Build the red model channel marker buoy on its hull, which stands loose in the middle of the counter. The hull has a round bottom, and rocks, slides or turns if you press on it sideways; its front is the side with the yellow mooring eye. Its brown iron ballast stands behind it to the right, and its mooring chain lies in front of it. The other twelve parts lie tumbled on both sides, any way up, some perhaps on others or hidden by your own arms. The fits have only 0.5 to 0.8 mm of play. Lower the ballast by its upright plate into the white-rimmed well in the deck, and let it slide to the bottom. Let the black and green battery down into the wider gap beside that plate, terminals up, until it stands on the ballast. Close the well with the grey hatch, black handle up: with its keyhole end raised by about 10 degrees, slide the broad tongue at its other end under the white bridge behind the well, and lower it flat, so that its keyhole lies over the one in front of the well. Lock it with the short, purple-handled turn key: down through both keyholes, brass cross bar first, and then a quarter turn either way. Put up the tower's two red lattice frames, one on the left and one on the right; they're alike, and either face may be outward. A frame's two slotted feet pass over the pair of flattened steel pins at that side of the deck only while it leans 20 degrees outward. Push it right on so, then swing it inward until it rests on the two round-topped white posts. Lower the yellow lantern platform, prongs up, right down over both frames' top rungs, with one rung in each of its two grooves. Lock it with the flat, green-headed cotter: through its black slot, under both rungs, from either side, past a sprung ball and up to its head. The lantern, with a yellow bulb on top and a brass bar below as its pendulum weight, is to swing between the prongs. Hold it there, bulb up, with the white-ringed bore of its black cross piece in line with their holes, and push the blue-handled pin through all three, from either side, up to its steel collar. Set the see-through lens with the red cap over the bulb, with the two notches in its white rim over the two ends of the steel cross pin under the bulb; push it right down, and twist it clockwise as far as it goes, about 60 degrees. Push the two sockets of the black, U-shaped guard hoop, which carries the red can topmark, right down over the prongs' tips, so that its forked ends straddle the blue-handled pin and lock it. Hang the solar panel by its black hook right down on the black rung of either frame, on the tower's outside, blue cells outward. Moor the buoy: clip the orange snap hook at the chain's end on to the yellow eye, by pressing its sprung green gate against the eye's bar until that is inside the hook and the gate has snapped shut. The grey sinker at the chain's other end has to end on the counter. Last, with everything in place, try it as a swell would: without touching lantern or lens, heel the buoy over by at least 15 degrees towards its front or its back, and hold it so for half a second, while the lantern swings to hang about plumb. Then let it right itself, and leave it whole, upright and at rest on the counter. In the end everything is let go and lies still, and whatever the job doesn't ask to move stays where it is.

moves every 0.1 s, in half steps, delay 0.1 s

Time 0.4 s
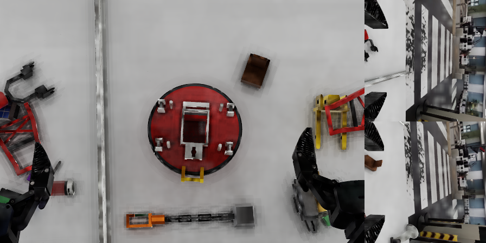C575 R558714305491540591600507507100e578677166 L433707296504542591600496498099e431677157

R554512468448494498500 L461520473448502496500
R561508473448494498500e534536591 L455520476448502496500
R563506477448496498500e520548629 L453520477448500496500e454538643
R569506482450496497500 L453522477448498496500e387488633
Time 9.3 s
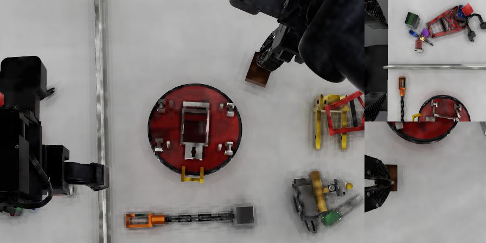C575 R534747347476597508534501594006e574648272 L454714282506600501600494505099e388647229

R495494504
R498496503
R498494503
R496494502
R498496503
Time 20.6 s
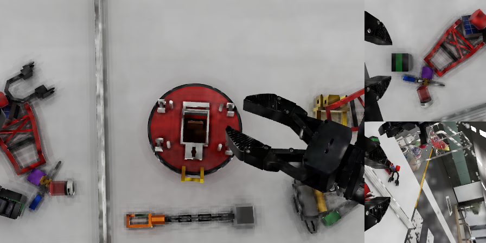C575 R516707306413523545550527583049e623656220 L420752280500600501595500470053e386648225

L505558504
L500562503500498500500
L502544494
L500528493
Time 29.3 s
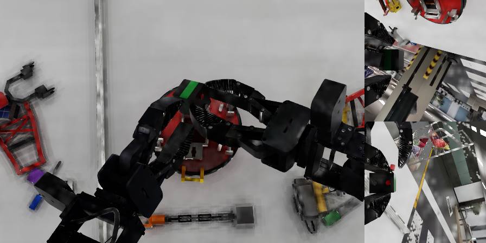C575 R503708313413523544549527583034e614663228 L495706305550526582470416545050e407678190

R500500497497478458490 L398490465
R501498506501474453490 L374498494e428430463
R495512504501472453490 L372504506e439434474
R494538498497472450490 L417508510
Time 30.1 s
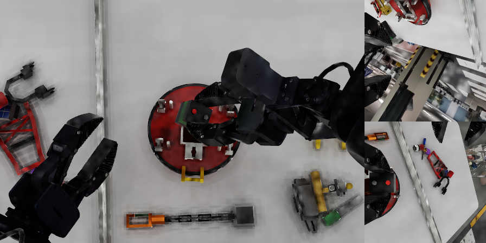C575 R502725311439578512525505597034e602655254 L469706302550526582470416545050e391663181

R498566499497474450490
R500558500497472450490
R502552501496472449490
R505530506499484469490
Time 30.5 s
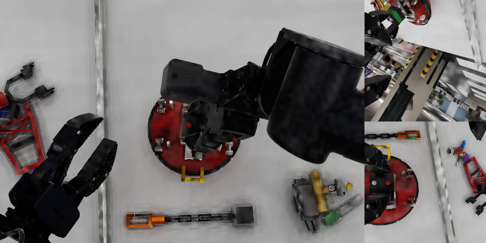C575 R502738310469595499507503600034e586651266 L469706302550526582470416545050e391663181

R502508507503496490490
R510502507
R506500502
R504500501
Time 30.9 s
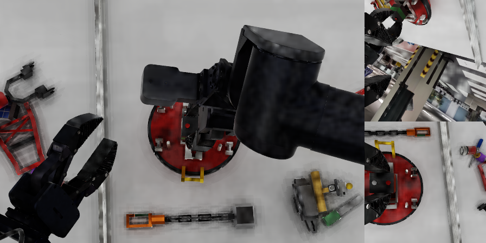C575 R501739310473596500505501600034e580649270 L469706302550526582470416545050e391663181

R504502501
hold
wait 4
R502506501498500499490
R503512502498500496490
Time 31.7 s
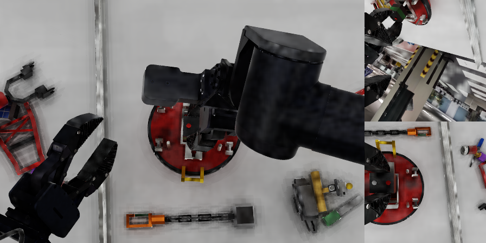C575 R502739310473596500505502600034e580649270 L469706302550526582470416545050e391663181

R500510500
R497506500
R500506500
R498508499
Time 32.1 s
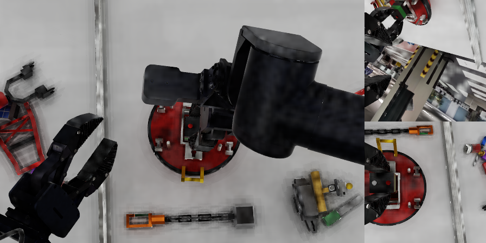C575 R503741311475597499505502600034e579649270 L469706302550526582470416545050e391663181

R497510498
R497510500
R498512499
R501514496
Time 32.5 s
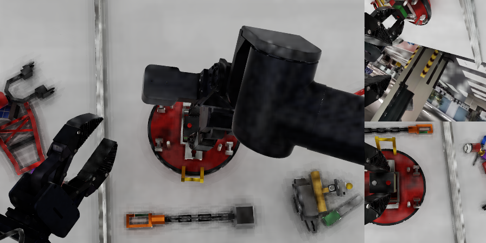C575 R502742311474597500505502600034e579650270 L469706302550526582470416545050e391663181

R502514497
R504516498
R503516500
R503518500
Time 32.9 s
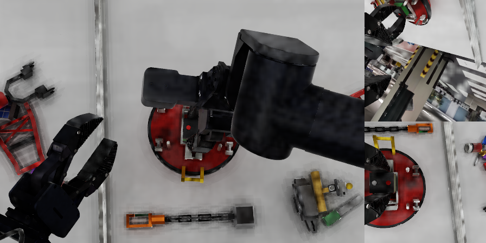C575 R502744311474597499505502600034e578651269 L469706302550526582470416545050e391663181

R503518500
R503516500
R503510500
R503506500
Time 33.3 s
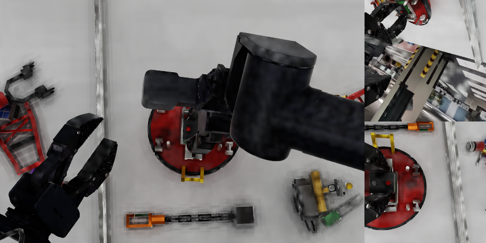C575 R502747311474597499505502600034e577652269 L469706302550526582470416545050e391663181

R503504500
R503504500
R503502500
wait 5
R503502500500500497514
R503502500500500497508
R503500500500500500506
R492494501
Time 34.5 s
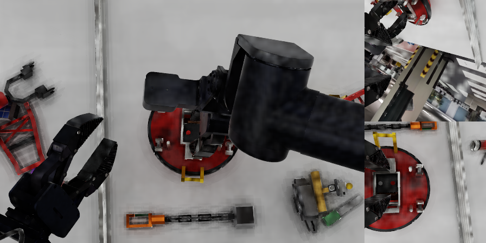C575 R503748310476597499505502600041e577652269 L469706302550526582470416545050e391663181

R494496501
R496498499
R496498499
R496498499
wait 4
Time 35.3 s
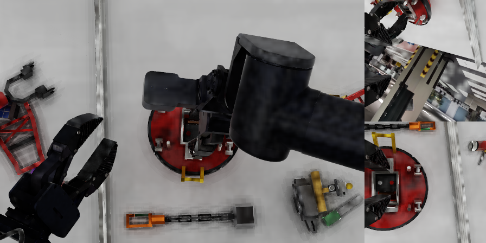C575 R503747311475597499505502600041e578651269 L469706302550526582470416545050e391663181

hold
R503490500
R504480501
R512466504
R516456505
R550458490497498518519
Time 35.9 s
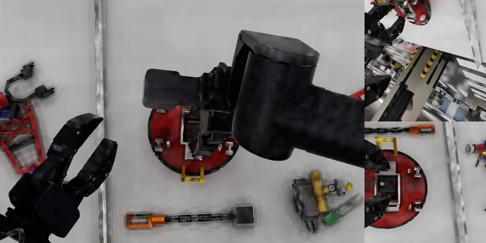C575 R504741310475597499505502600041e584649267 L469706302550526582470416545050e391663181

R583464477492496537519
R621492469491500531525
R620508458493498525516
R616518453497494520517
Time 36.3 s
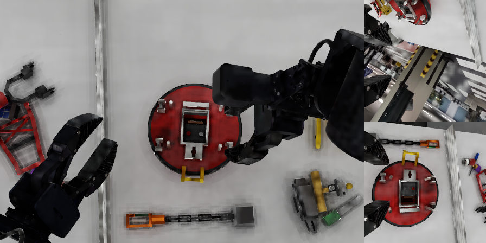C575 R522737305453588494500507600067e606646257 L469706302550526582470416545050e391663181

R621524456499496517511
R619530452499494514506
R623536453499494512500
R622540452500492513500
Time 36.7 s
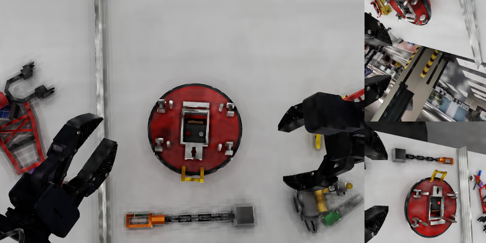C575 R544741296442581492493505600077e620643243 L469706302550526582470416545050e391663181

R622544452500492513500
R612556449502484514500
R599564449505476516500
R560546468501486508500
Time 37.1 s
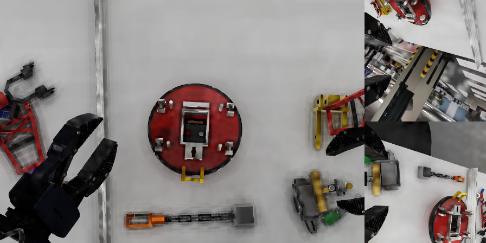C575 R563749287433573486479500598077e623644236 L469706302550526582470416545050e391663181

R530524487
R504502501e500508493
hold
hold
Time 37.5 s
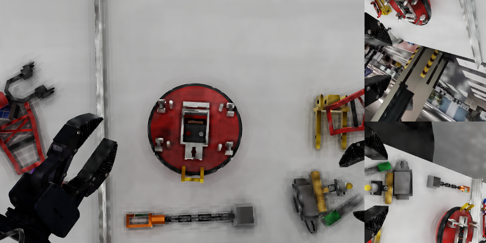C575 R567751286433573485479500598077e621648236 L469706302550526582470416545050e391663181

R502504497
hold
hold
hold
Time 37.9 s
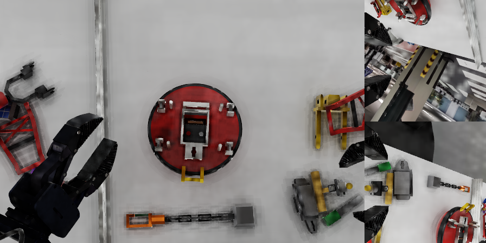C575 R567752286433573485479501598077e621649236 L469706302550526582470416545050e391663181

hold
hold
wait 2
R476516495
R451532488
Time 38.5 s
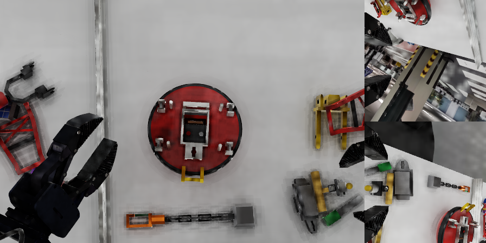C575 R566753286434574485479501598077e620650236 L469706302550526582470416545050e391663181

R446530484
R454534485
R457540490
R470528490
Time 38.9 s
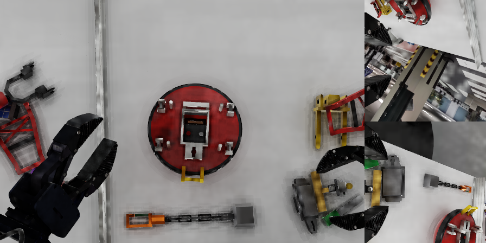C575 R555760283433573485478501598077e617654237 L469706302550526582470416545050e391663181

R485518494
R488518499
R488514496
R497506498
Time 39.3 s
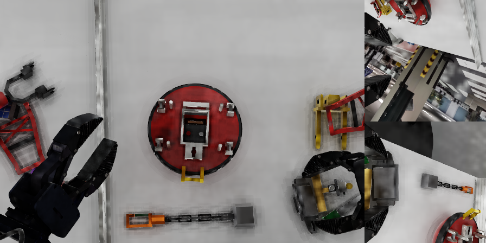C575 R552764283433573485478501598077e615656238 L469706302550526582470416545050e391663181

R503502500500500500460
R500500500500500500460
R498500499500500500460
R498498499500500500460
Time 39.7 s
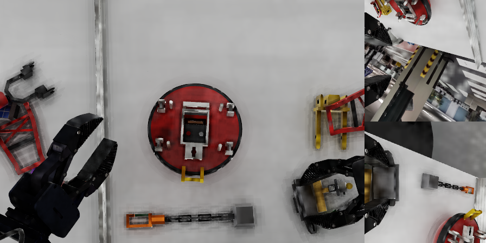C575 R553764282433573485478501598055e615657238 L469706302550526582470416545050e391663181

R502500501502500501460
R502500501500500500460
R502490501
R498478499
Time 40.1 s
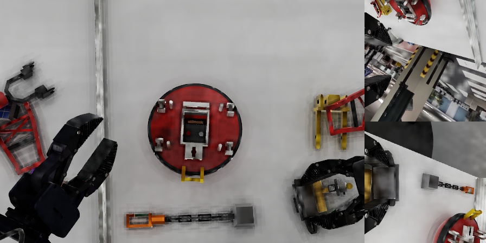C575 R552763282434573484478501598055e616655238 L469706302550526582470416545050e391663181

R500452503
R500432503
R496452505
R496480505
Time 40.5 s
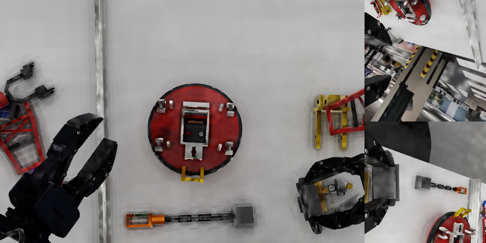C575 R553754282434573485478501598055e620651236 L469706302550526582470416545050e391663181

R497496500
hold
hold
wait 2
R479460514491512516490 L539516482510510497486
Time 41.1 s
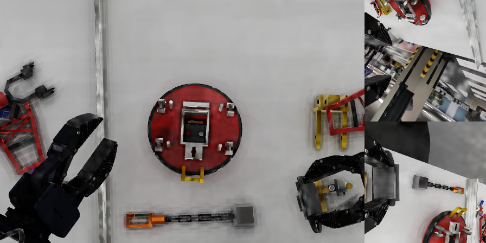C575 R553754282433573484478501598055e621650236 L469706302550526582470416545050e392665181

R456420525479524531490 L578532466519520492486
R439412537477522533490 L592550455518522489476
R429418541478516529490 L589550455518522489483
R417418547481512528490 L591550456518522489489
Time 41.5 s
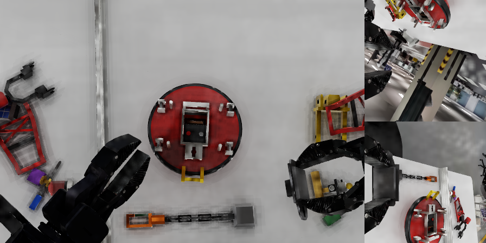C575 R542738289417554485492515599055e620650237 L487712294564510576470412536027e398671184

R415416549484510528490 L590548461520524490500
R418418546481508528490 L596538480524528488500
R418416546480508533490 L597528498528532486500e574552584
R451450531490504520490 L556516510516518492500e550530556
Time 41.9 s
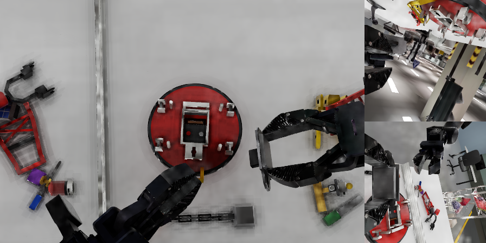C575 R525720298407533485495527596055e616652241 L507719288578489561467409526024e408679191

R487488510 L509512512
L495504504
hold
hold
